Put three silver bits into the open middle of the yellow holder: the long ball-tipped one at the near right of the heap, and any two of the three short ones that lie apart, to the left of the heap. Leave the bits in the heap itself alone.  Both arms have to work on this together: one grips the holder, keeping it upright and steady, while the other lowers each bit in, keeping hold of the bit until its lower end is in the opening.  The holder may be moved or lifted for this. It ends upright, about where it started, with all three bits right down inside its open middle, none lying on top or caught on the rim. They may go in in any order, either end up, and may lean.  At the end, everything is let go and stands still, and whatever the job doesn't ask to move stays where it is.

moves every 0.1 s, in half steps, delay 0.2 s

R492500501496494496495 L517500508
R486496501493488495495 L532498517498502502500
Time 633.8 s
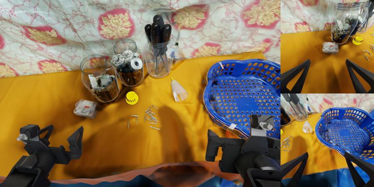C556 R545599283508560579599500490099e544600172 L430604293510538592599499490099e408600175

R480494502489484491485 L557498528496504500491
R479488506489480489488 L572492539498506500491
R479484510491480489494 L572492539498506500495
R479488506491480489488 L568498537496504500493
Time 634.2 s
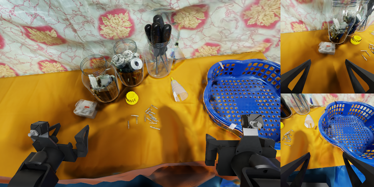C556 R542601282504567574600497497084e546599174 L436605296511541591599499488093e411600178

R474490505489478489488 L568498537496504500493
R476490504489480489495 L572496537e524498558
R479488508491480489489 L570498537498504500494e520496558
R477492506489478489489 L574506537496508502494
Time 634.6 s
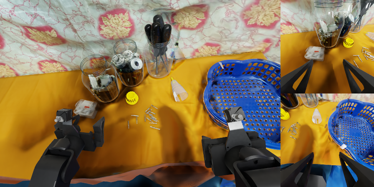C556 R537600282498574567599491512069e551598179 L449605302513543589599499486083e419601187

R481496506489480489494 L564506538496504502500
R482496506489482489488 L566506534496504500494
R484498504489484491488e533482533 L557506528498504502494e513490549
R486496505493486493494e535480529 L545506526e501490546
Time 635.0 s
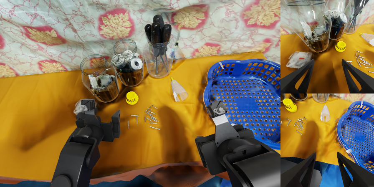C556 R532600282494581559595487527054e554596185 L462607308516546588599499483076e424600196

R494498505495488490500 L538502522
R492498505495490494500 L522502520
R494498505496494496500 L518500514
R498498504498494496495 L519496512500502500500e491492529
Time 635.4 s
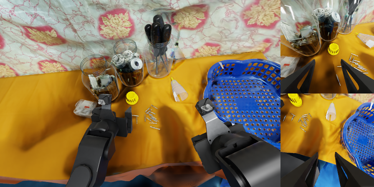C556 R529599282492584553592485536045e559593189 L470609312516547587598500482071e426599203

R496498504498494496495e534482517 L521492512e489490533
R498498502497494494500e540478518 L518490516
R504496504499492492500 L508496515
R498498504498494496500 L508498515498500500500
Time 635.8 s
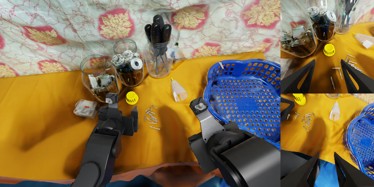C556 R527599282491586550590486540040e560592192 L474610313517547587598499481071e426598206

R496500502498496496500 L512496515e491490529
R498498504e524484514 L509490513e489492527
Re523486510 L505490510503502506500
R508498503 L493494509
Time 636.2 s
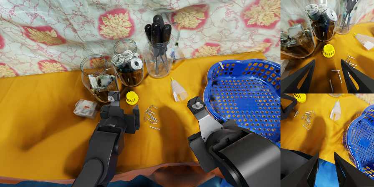C556 R526599282492587548589485542040e563590194 L476611314518548586598498481071e426597208

R504496504 L495492509
R502496504 L495490509
R502496504 L495490509
R502498502 L495492507
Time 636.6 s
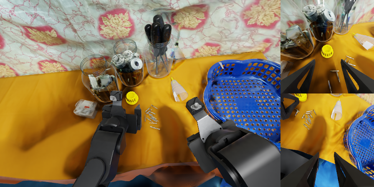C556 R526600282492587548589484543040e566589194 L477611314517548586598498481071e426597210

L498496502
hold
hold
hold
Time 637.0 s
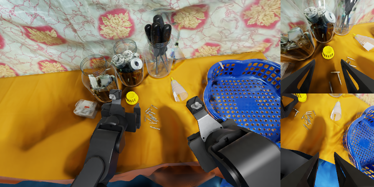C556 R526599282492587548589484543040e566588195 L476610315517548586598499481071e426596211

hold
R500500500498496498500 L501502512
R500500500496494498500 L504508520
R502500502489488495500 L506522536
R502502500485484491500e544462536 L509534545e503482546
R504500504485480489493e561440550 L510538543496500496494e503478548
R510502501482476484493 L512532537498502500494
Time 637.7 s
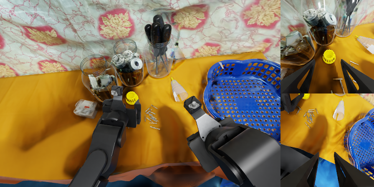C556 R525599282490589544585485550040e569586198 L476611320516546587598501481071e426595215

R506504501480476484493 L504530522
R502506500478474486500e557406567 L505526510
R510504501480476484494e547406566 L506514503496500498485
R516504502482478482500 L506508499498500498485
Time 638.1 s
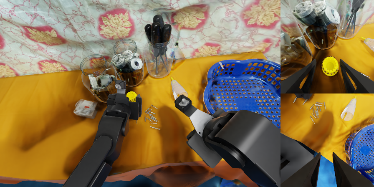C556 R525599281490595530573487567031e580572209 L477615327516546587598501481065e427591222

R506506499478476484494 L506504499498500496476e491494511
R502508498478476486500e510422559 L506504497498500496484e489494511
R513500507482476484495 L506502499500504502488
R515500505480478484500 L498504500500500500489
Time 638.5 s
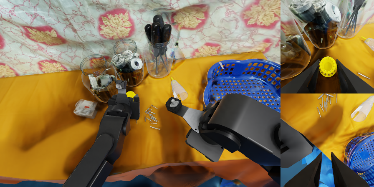C556 R525599281495599514559491580023e586556220 L478616328517547587598500481045e427591223

R498508504481480488495e485442552 L499494494500500498489
R491508509485478489500 L499484488
R464514522492484501500 L483472470500508498490
R432522527497488512500e454488547 L469462455502514498490
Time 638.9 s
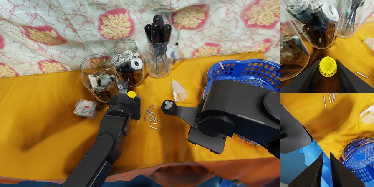C556 R527599281503600502544497590017e586543231 L478616328517548586598500480045e425591223

R422526526502492516500e454486545 L449474449502520500490e406508463
R435518533505496514500 L455484448502526498490e400500468
R433520531506500516500 L451482453504526500490
R455518517503500510500 L474488466502514500490
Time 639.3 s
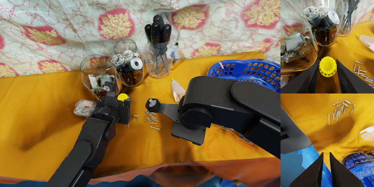C556 R516603287495600502537500593016e579540238 L471611321527548584595500470045e414592219

R453524513501498510500e468500521 L471494469500518500490
R442532520503500514500e460506524 L470494465500530496490
R447530517501498508500 L445498469500522502490
R449526517501498506500 L429504473498524502490
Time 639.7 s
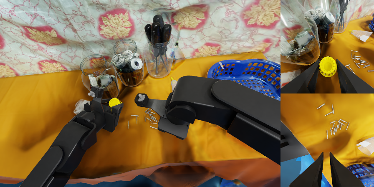C556 R506606291485599506538500593016e574541241 L466608315541547578589499454045e399589216

R461536516500500504500 L446496465500536498490
R474528505 L458500478500520502490
R483524494 L444504484498518502490
R487520493 L463500474498530496490
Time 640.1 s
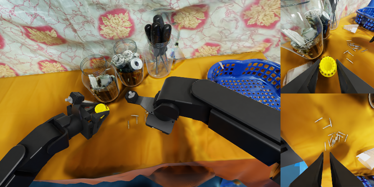C556 R499610296480598509538500592016e567542245 L454608310555547568577501437045e383583214

R485518495 L452508483498520502490
R483514492 L445506496498514504490
R487512491 L471498491498516498490
R487510491 L477498492498514498490
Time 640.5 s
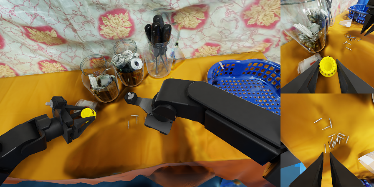C556 R498612297480598508539500592016e566543245 L445607306566547558566501425045e372576213

R487510491 L475502492498512500490
R487510491 L478502496498508500490
R487510491 L486500497498506500490
R491506493 L489500495498506498490
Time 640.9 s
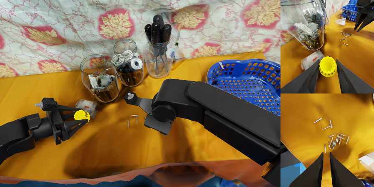C556 R498613297480598508539500592016e565544245 L440607304572547550557501418045e368571215

R496504496 L489498493498506498490
L483500496498506500490
L486498497500506498490
L492500501
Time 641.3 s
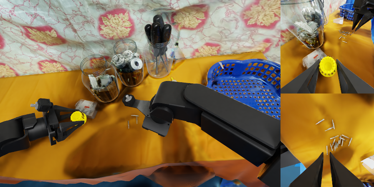C556 R496613296480598507538501593016e565544245 L438607303575547547553500415045e366569215

L498504498
hold
hold
hold
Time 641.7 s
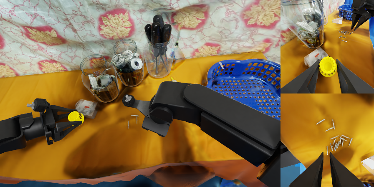C556 R496613296480598507538501593016e564544245 L436606303576547546552500414045e365568216

hold
hold
hold
hold
hold
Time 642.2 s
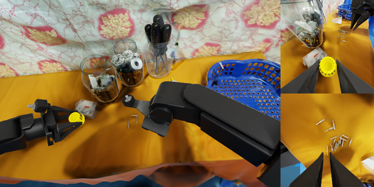C556 R496613296480598507538501593016e564544245 L437607303576547545551500414045e365567216

hold
R500510500500496500500
R500520500500492500500
R502522500500494498500
R502516500
R502512500
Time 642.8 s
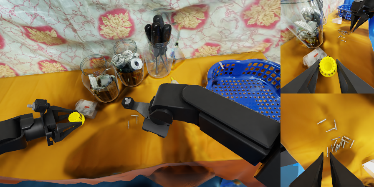C556 R496616296480598507534501594016e563545246 L437607303576547545551500414045e365567216

R500514500
R500510500
R500508500
R500504500
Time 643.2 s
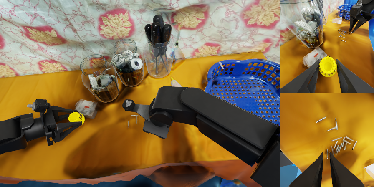C556 R496619296481598507534500594016e562545246 L437607303576547545551500414045e365567216

R502504500
R500506500
R502506500
R500506500
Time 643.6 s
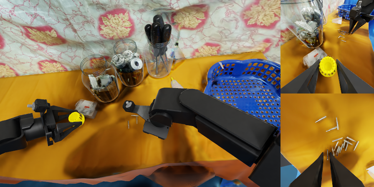C556 R496620296480598507534500594016e562546246 L437607303576547545551500414045e365567216

hold
hold
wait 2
R500502500500500500484
R500502500500500500484
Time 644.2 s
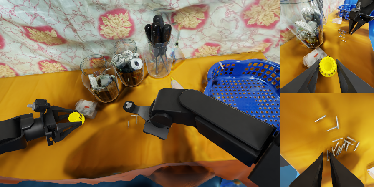C556 R496620296481598507534500594016e562546246 L437607303576547545551500414045e365567216

R498502496
R498502496
R498502496
hold
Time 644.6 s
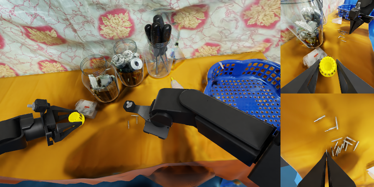C556 R496620296481598507534500594002e562546246 L437607303576547545551500414045e365567216

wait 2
R500496498500498502498
R500490498500498504498
R494478501503498510498
R486464503504498518498
R473452509507498525498
R466446518509500531498
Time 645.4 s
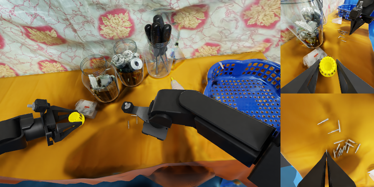C556 R494619295476597506531501595002e562546246 L437607303576547545551500414045e365567216

R451446517512498535498
R443452516512498537498
R465466514506498521498
R463466514506498521498
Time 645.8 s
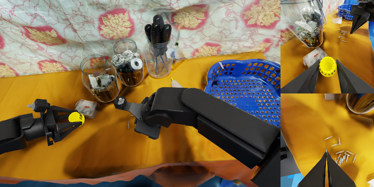C556 R484612295455589510528503596002e563547245 L437607303576547545551500414045e365567216

R440456520511498533498e486520497
R460466520508500521498e488518497
R459474516506500523498
R450464523509500533498
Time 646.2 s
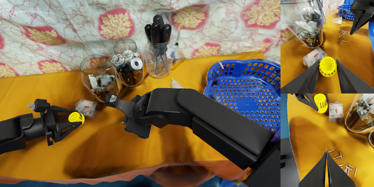C556 R474607295440579512524503597002e561550244 L437607303576547545551500414045e365567216

R466472522506502521498
R462474518508500521498
R450466523511498531498
R466474520506500519498
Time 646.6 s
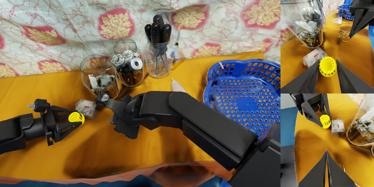C556 R464604296426566513521504598002e557553244 L437607303576547545551500414045e365567216

R468478519504502518498
R468472523506502523498
R466476522506500521498
R480480518505500514498
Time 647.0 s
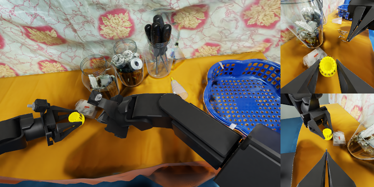C556 R455601297416552514518503598002e553555245 L437607303576547545551500414045e365567216

R488482521505504510498
R490482521505504512498
R486480518503502512498
R488482517503502510498
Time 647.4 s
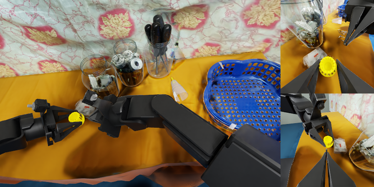C556 R449599297411543513516502599002e548556245 L437607303576547545551500414045e365567216

R492482519505502510498
R498484518503502506498
R496484519503502506498
R494480519505502510498
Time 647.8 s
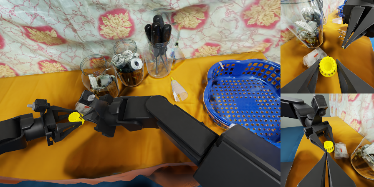C556 R445598297408537513515501599002e545557246 L437607303576547545551500414045e365567216

R494482519505502508498e492504499
R502484518
R504484518500506504498
R508486515
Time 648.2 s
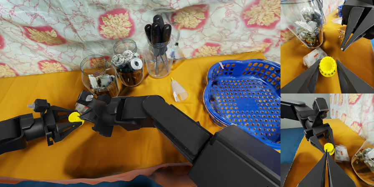C556 R443597298407534512513501599002e543558246 L437607303576547545551500414045e365567216

R507484513
R508484515
R508484517
R507488513
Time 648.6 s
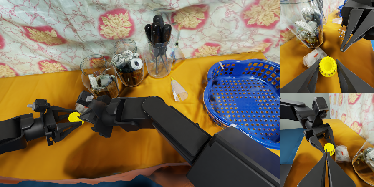C556 R443597298407533513514501599002e543559246 L437607303576547545551500414045e365567216

R505492510
R503494506
R502496504
R502496504
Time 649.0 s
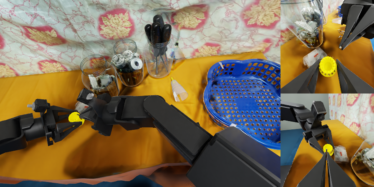C556 R443596299406532514515501599002e543559246 L437607303576547545551500414045e365567216

R502498504
R502498504
R502496502
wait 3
R496500502
R488498501
R468496501500500502498
R452496501500498504498
R439498498
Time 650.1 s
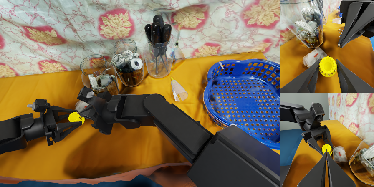C556 R443596300406532515516501599002e542558246 L437607303576547545551500414045e365567216

R448504499500498502498
R468508499
R482514500
R484512498
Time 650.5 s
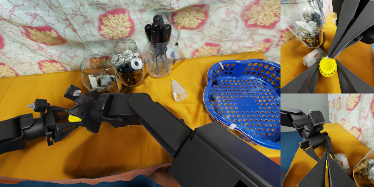C556 R435594300405529514515501599002e536558247 L437607303576547545551500414045e365567216

R483516496
R485520491
R489526491
R491522491
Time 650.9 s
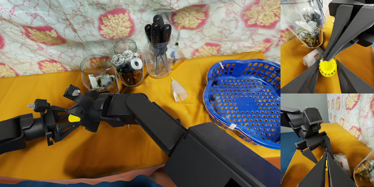C556 R433595302405528515516501599002e534557248 L437607303576547545551500414045e365567216

R489522491
R489522491
R489526491
R489520491
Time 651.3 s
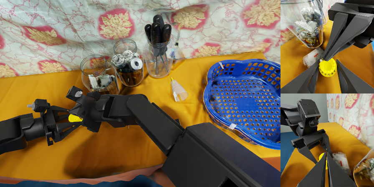C556 R434597302405528516517501599002e533557248 L437607303576547545551500414045e365567216

R489514491
R489510491
R489508489
R489508491
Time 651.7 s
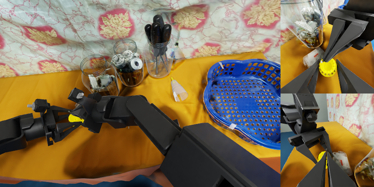C556 R434599303405528516517501599002e531557248 L437607303576547545551500414045e365567216

R489508489
R491506493
R495502494
hold
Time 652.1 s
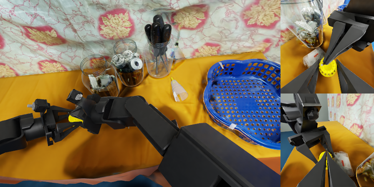C556 R433600302406529515516501599002e531557248 L437607303576547545551500414045e365567216

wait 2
R498500498500500500514
R498500498500500500509
R504496498498502500506
R510492497496506496500
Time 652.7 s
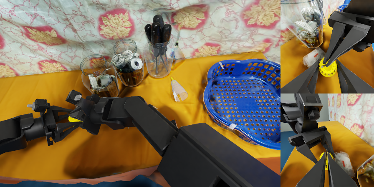C556 R433600301406529515516501599008e531557248 L437607303576547545551500414045e365567216

R520484498491514495500
R534484499489520495500
R544490496485524493500
R542492494483526490500
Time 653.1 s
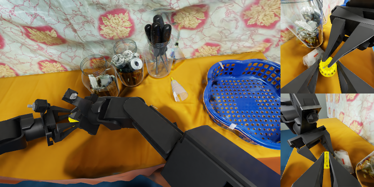C556 R434600301409537519522503598011e534559247 L437607303576547545551499414045e365567216

R538492494485526491505
R536494494485526491505
R538502496483528490506
R540502496483528490500
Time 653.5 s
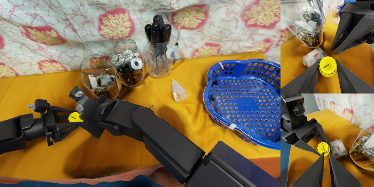C556 R442601301419550531541511590013e542565241 L437607303576547545551499414045e365567216

R540502496483528490505
R540502496483528490500
R540504496483528488505
R540506498485528487500
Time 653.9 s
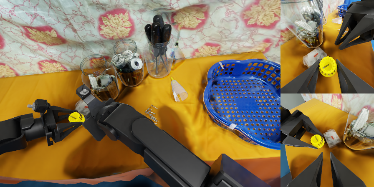C556 R450604301436565540563516576020e544570237 L437607303576547545551499414045e365567216

R540508500485528487500
R540510498485528487500
R538510498485528487500
R532510495483528488500
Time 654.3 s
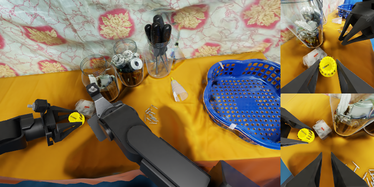C556 R458607301451576542578515561023e544571235 L437607303576547545551499414045e365567216

R526510495483528488500
R524512496485526487500
R528516497484526485500
R532518499482526486500
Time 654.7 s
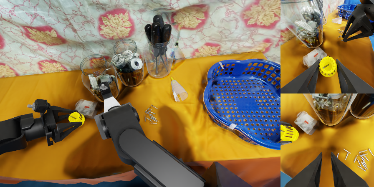C556 R466610301470586541590512541023e542572235 L437607303576547545551499414045e365567216

R518514500489514491500
R517510506493512493500
R521512504491516489500
R518516502491516489500
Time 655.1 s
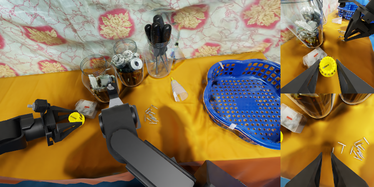C556 R471613299482592535596508527023e539572236 L437607303576547545551499414045e365567216

R512514503493512493500
R510514501493510495500
R510514503495508494500e495484515
R506510503498506496500e498480516
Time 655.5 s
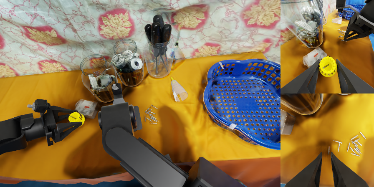C556 R474616299491595531598504517023e537571238 L437607303576547545551499414045e365567216

R509508505498504496500
R510514503498504496500
R508514499
R502508498
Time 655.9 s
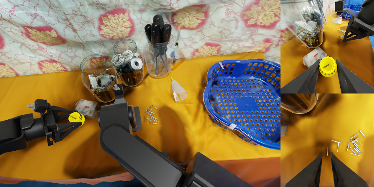C556 R475617300495595529599501514023e536569240 L437607303576547545551499414045e365567216

hold
hold
hold
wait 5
R498506500
